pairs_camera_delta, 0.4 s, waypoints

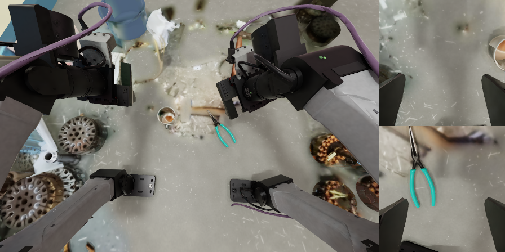R 154 -64 450, -15 -9 98, 90 -41 10, 86. L -209 -89 431, 9 -27 96, 99 13 -5, 86. Camera 556, -2 -29 -96

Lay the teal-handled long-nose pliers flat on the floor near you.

done
